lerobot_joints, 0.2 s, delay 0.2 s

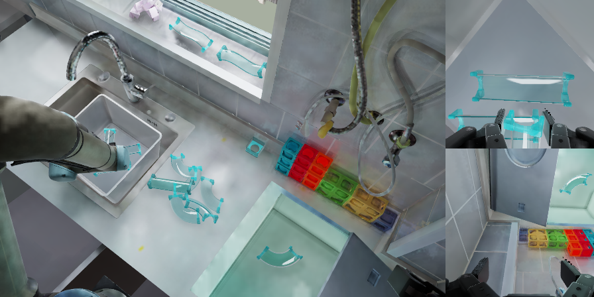R joints 44 -126 109 -96 -71 -42, 377 -285 628, 48 -3 -87, 1 100 -3, 88. L joints 128 -46 117 -170 -97 -5, 382 629 55, 19 -1 -98, -67 73 -13, 48. Camera 166 -47 1156, 39 27 -88, 56 -83 0
{"right_j1.pos": 43.9, "right_j2.pos": -126.3, "right_j3.pos": 109.5, "right_j4.pos": -96.5, "right_j5.pos": -71.3, "right_j6.pos": -41.7, "right_grip.pos": 100, "left_j1.pos": 127.5, "left_j2.pos": -45.8, "left_j3.pos": 117.1, "left_j4.pos": -170.2, "left_j5.pos": -97.3, "left_j6.pos": -5.2, "left_grip.pos": 54}

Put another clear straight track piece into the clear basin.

{"right_j1.pos": 43.9, "right_j2.pos": -126.3, "right_j3.pos": 109.5, "right_j4.pos": -96.5, "right_j5.pos": -71.3, "right_j6.pos": -41.7, "right_grip.pos": 100, "left_j1.pos": 127.6, "left_j2.pos": -45.0, "left_j3.pos": 116.7, "left_j4.pos": -170.7, "left_j5.pos": -97.3, "left_j6.pos": -5.2, "left_grip.pos": 9}
